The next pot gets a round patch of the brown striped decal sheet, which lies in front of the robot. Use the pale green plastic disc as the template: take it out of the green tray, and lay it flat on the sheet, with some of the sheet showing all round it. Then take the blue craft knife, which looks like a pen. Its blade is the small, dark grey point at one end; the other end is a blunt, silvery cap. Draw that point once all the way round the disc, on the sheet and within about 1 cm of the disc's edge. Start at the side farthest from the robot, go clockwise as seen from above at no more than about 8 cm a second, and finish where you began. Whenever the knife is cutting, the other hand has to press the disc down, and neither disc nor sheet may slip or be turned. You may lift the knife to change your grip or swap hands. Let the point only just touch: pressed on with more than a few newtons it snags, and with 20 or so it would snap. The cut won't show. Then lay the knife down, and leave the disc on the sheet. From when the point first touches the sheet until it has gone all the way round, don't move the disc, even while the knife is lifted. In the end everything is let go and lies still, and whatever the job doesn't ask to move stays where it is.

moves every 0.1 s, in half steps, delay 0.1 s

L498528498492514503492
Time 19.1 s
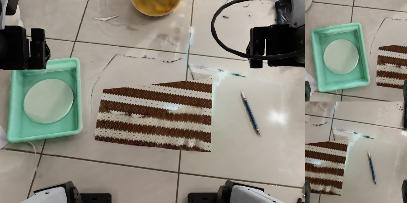C567 R559602321499588548600500503098 L436604320498588548600502500098

L497554494483526506492
L495574493479538510487
L493578495479542510491
L492578497481546510488
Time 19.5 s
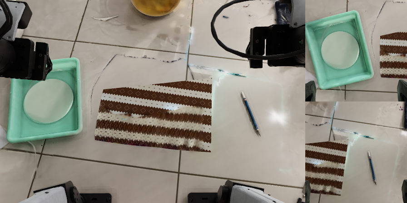C567 R559602321499588548600500503098 L436614319501592538599504488084

L493580495481548510491
L493580495481548508487
L493582495481546508491
L492554499489534507500
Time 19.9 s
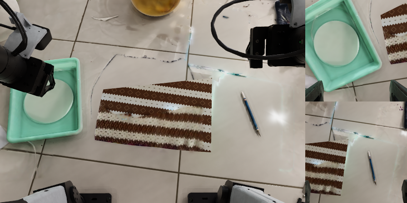C567 R559602321499588548600500503098 L436628317504597525594505465068

L492556497489532507491
L488562497487534509491
L489558495487528509500
L487564494485530508491
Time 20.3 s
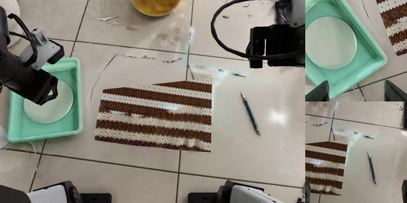C567 R559602321499588548600500503098 L435639316506598516586503449058

L486568496487532509491
L489568495485530508500
L491572493485528508492
L491570495489526509492
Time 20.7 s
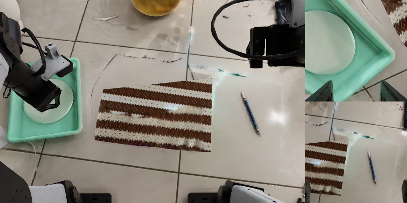C567 R559602321499588548600500503098 L434651315505600507578501438048

L491568495489524509500
L493558493489522507500
L496534498493516505500
L498528500496510504500
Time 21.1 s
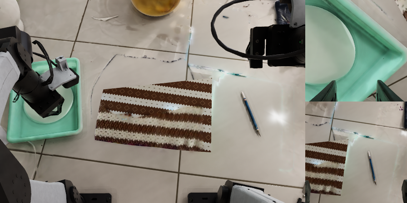C567 R559602321499588548600500503098 L433661313502600501571499430042

L498526504498508504500
L498530500498506502500
L500526500498506502500
L500522500498506502500
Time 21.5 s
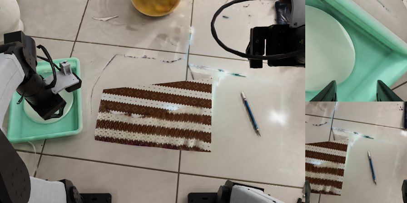C567 R559602321499588548600500503098 L433666313502600500569499428042

L500520502
L500520502
L500520502
L500516500498504502500
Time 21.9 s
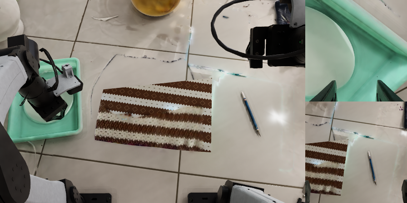C567 R559602321499588548600500503098 L433669313501600499568498427042

L500510500
L500506502
L500504504
L500504504
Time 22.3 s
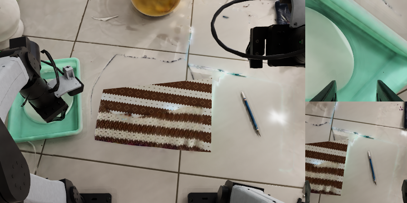C567 R559602321499588548600500503098 L433670313501600498568498427042

L500504504
hold
hold
hold
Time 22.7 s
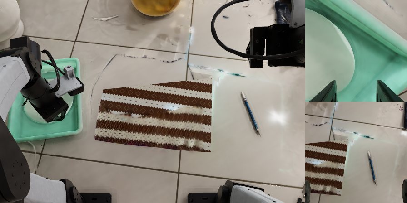C567 R559602321499588548600500503098 L433670313501600498567498426042

hold
L500506500
L500512500
L500512498
L502514498
L502514500
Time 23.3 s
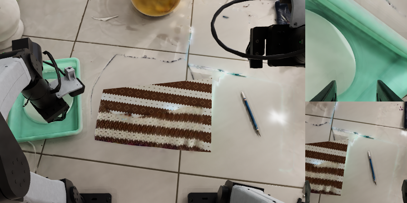C567 R559602321499588548600500503098 L432672313500600498567499426042

L502514498
L500514496
L500514498
L500512498
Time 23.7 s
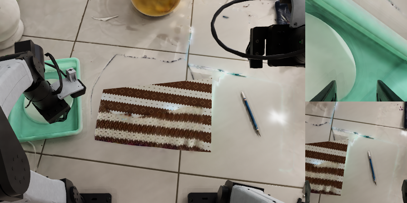C567 R559602321499588548600500503098 L433674314500600499567499425042

L500514498
L500514498
L500512496
L500512496
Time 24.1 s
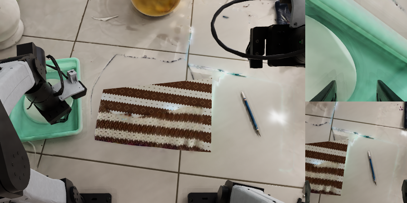C567 R559602321499588548600500503098 L433677314500600498567499425042

L500514498
L500514498
L500514496
L500514498
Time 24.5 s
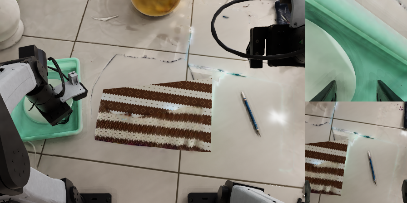C567 R559602321499588548600500503098 L433679313500600498567499425042

L500512498
L500514498
L500514498
L500514498
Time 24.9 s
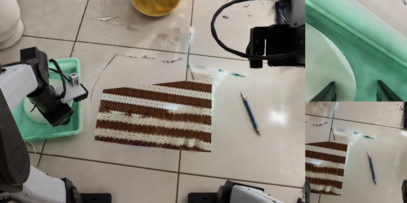C567 R559602321499588548600500503098 L433681313500600499567499425042

L500500500
L500500500500500500500
L500498500
L500496500
L500494500
L500492500
L500490500
L500488502
L500488502
L500492502
L500494502
L500494502502500500460
L500494502502500500460
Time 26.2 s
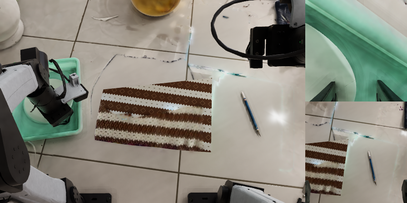C567 R559602321499588548600500503098 L432681314499600500567501425018

L504496496498500498482
L502496498500500498492
L502496498500498498492
L500496500500498498492
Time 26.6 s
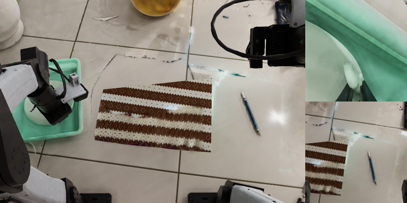C567 R559602321499588548600500503098 L433681314500600499566499425009

L500496500
L502496500
L502496502
L502496502
L502496504
L502496504
L502496504
L500496504
L500496504
L500496504
L500496504
L500496504
L500496504
L498496504
L498498504
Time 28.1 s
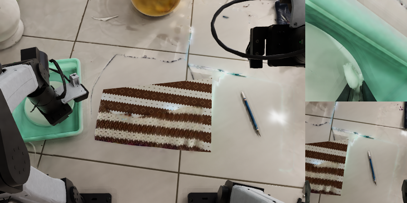C567 R559602321499588548600500503098 L433680313501600499566498425008

L498498504
L500498504
L500498504
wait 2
R506518503490498499494 L495470506
R511534505482496498494 L491440509502502502492
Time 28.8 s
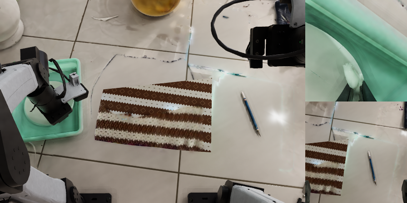C567 R559602321499588547600500503095 L433679313501600497566497425008

R511538505480496498500 L490438515506502503492
R513538506480494496493 L490432519508502503492
R516536502480496496493 L489432511
R518542502478494496500 L488422513
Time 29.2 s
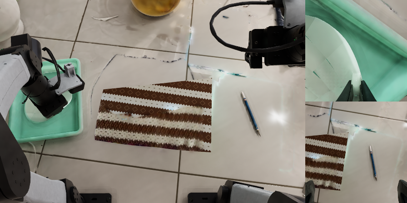C567 R559608322498592538600501505088 L433668315501600499566499425008

R516530502485496494500 L488446513
R516532500485496494493 L488446513506502503492
R518536498481496494493 L491440507
R520546500476494495500 L490424513504502502492
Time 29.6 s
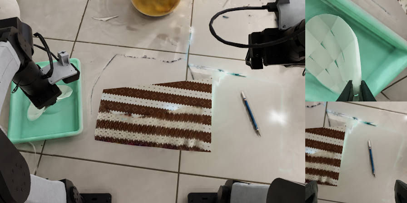C567 R561613323499596529600499506080 L432656317500600500566500425008

R518536500482496496500 L490446515506502503492
R518534500482496496493 L494446513506502503492
R518536498480496496493 L501440508
R520546500476494495500 L504424515504502500492
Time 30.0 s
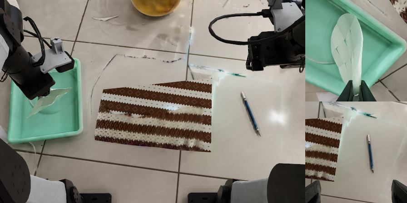C567 R562619324499598519600499508073 L432644319500600503566502425008

R518534500482496496500 L502452514
R518534498482496496494 L522464515
R518538498480496496494 L545464511498500498492
R520546500476494495500 L552456518
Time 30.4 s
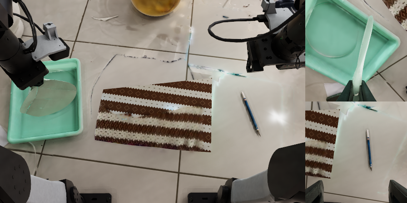C567 R564624325500599511599499510067 L435633320499600506565505425008

R522552501474494495493 L562480521500496498492
R522550499474494495493 L574504521
R522550499474494495500 L585518516496496498492
R519534496482496496500 L555518510494494497492
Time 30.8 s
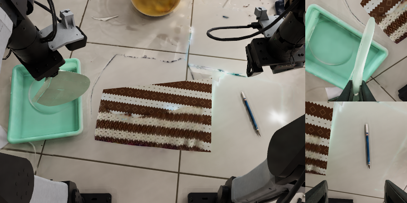C567 R566632326501600500599499512061 L445628322500600509564507424008

R519534496482494496493 L553520516496492498492
R519538496480494496493 L562520523496494498492
R522550499476494495500 L579520529
R518538498480496496500 L556520524496494500492
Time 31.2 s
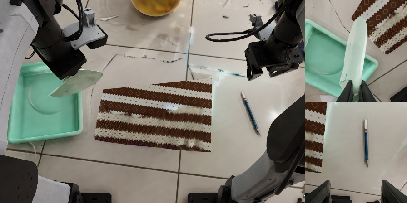C567 R567637327503600491599499514054 L456628324501600509564506424008

R518538498482496496494 L555520526498492500492
R518540498480494496494 L563518531498494498492
R520550500476494497500 L578520537
R518538500482494498500 L553520528
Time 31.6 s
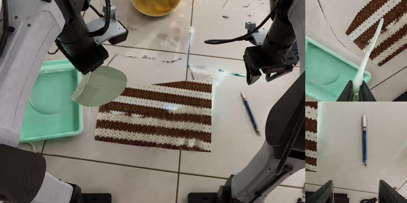C567 R569644327504598481599499516049 L467629327503599510565506424008

R518538502484494496493 L555524528498494500492
R520540502484494496493 L563522531
R522554504478494496500 L580526535
R519542506484494496500 L555528526496496502492
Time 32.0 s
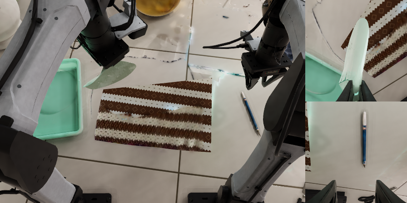C567 R570652327505595470598500517042 L477629331504599511565506424008

R519540508488494497495 L554536520494494503492
R519538512491494495495 L560540519494496503492
R521548512489494495500 L570544520491496505492
R517540510490494497500 L554544516491496505492
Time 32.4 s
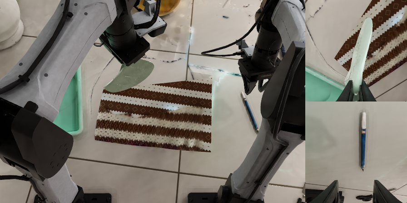C567 R572659327507592462598501519038 L488632333505599510565504425008

R515528510494496497500 L538546506491496507492
R513520510 L528546499489496509492
R513520512 L527546497489498509492
R511518507 L522548499489498509492
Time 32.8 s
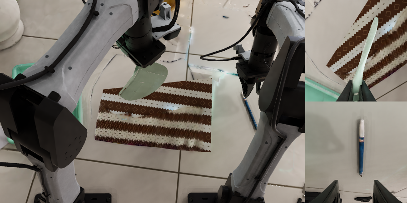C567 R573665328508591459598501520038 L495636333504600506566502425008

R510518503 L516542498491498509492
R510516501 L514540498491498509492
R508518499494496499500 L514540500491500509492
R508520497494496499500 L512540499491500509492
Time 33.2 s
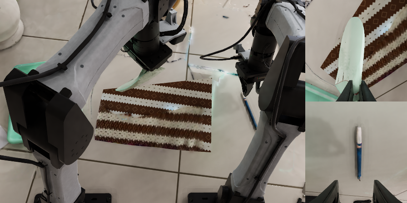C567 R573665329508591460598500520038 L498639332502600504567501425008

R508520497494496499500 L512538499491500507492
R508516497 L510534499493500507492
R506514497 L508532501493500507492
R506512497 L504530502493500507492
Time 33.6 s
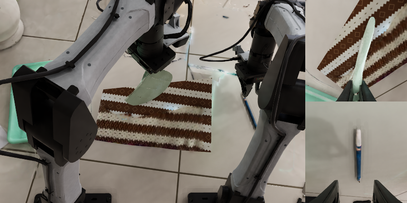C567 R573667329508591459598500520038 L499641331501600502567500426008

R506512497 L502528504495500506492
R506512497 L502526502495500506492
R506510497 L502524502495500506492
R504508496 L502524502495500506492
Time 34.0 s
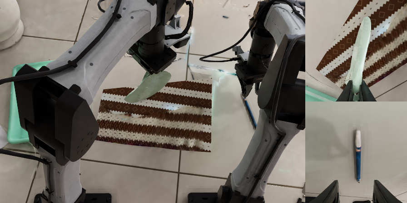C567 R574667329509591458598500520038 L500641331501600501567500426008

R504504496 L502522502495502506492
R504502498 L500516502
L498506502
hold
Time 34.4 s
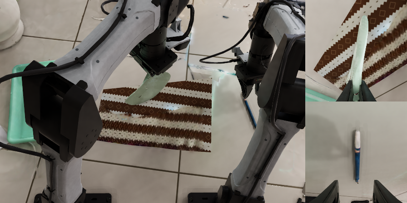C567 R574668328509590458598500522038 L500644331499600499567499426008

hold
hold
hold
L514522485
L528542469
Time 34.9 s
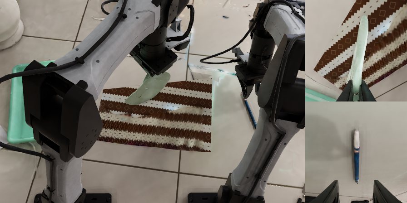C567 R574668328509590457598500522038 L500644332500600499567500426008

L522542462
L521538454
L525536457502494498492
L521532456502494500492
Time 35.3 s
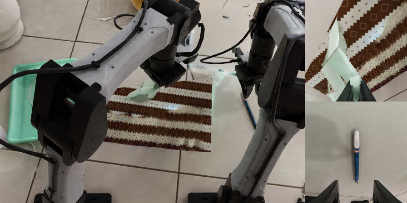C567 R574668328509590457598500522038 L506654327498600498564500424008

L524532450502494500492
L526534453502492498492
L521530456502492498492
L521534456502492498492
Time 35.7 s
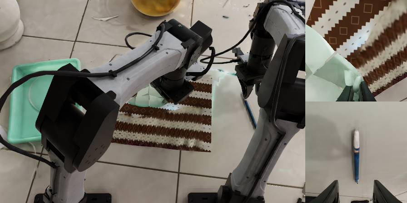C567 R574668328509590457598500522038 L512663320498600498564500423008

L523536456502492498492
L519534458500492498492
L516532462500492500492
L510530469500492500492
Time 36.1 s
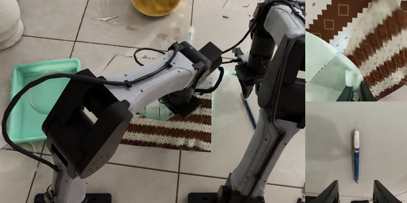C567 R574668328509590457598500522038 L517670314499600499564500424008

L507530471500494500492
L503530474498494502492
L498524480498494504492
L496522483498494504492
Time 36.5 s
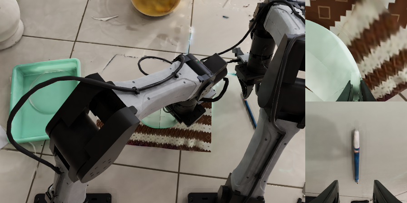C567 R574668328509590457598500522038 L521674311500600501565501424008

L494526483496496504492
L492530481496496504492
L494530481496496504492
L494528479495496506492
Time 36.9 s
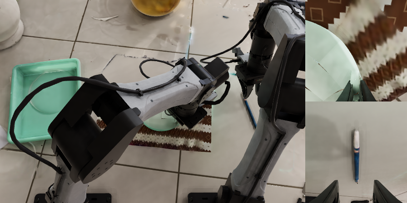C567 R574668328509590457598500522038 L522676310500600501566500425008

L494526481495496506492
L492522485496496504492
L489516489
L487514490
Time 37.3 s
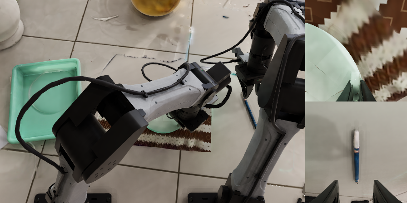C567 R574668328509590457598500522038 L523678309500600501566501425008

L487514490
L487514490
L487514490
L491508493
L494504495
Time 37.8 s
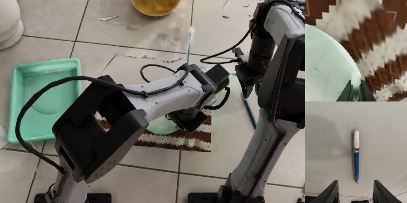C567 R574668328509590457598500522038 L522679308499600500566501425008

L498502498
hold
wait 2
L500500500500500500518
L500500500500500500518
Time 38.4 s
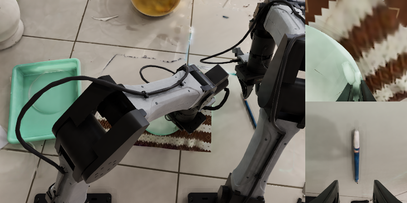C567 R574668328509590457598500522038 L521679308498600499567501426010

L500500500500502500514
hold
hold
hold
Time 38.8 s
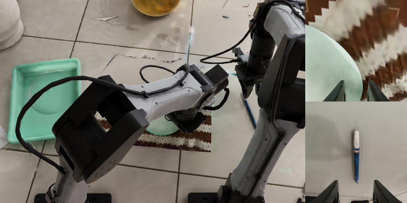C567 R574668328509590457598500522038 L521679308498600499567501426025

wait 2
L496470504502506496500
L493438507503510490500
L488422515506520479500
L489410527512526465500
L480420532513530461500
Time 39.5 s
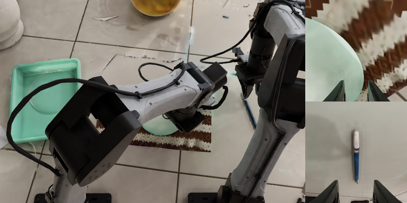C567 R574668328509590457598500522038 L519673309504600501561498421025

L479438528511534461500
L480456520508538463505
L482460518509540461505
L482462516509540459500
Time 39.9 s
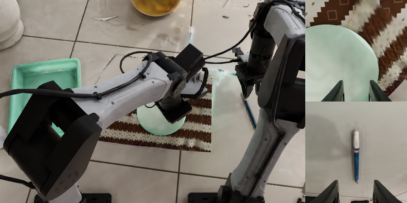C567 R574668328509590457598500522038 L515668314522597503549492413029

L484460518511542457500
L486462517511542457500
L488464515513542457500
L488466515513542455500
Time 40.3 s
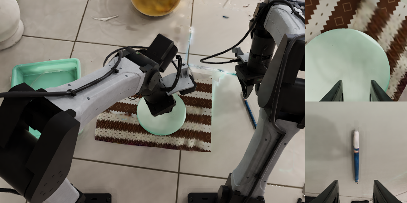C567 R574668328509590457598500522038 L511667317538593502534488407029

L488464515513544455500
L490464515515544453505
L492468515515544453505
L490476515513542453500
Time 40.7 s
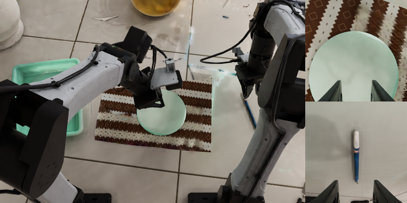C567 R574668328509590457598500522038 L508664321554584498515488402033

L488484515511542455500
L490484517513542453500
L495476526520540452500
L503468529521532460500
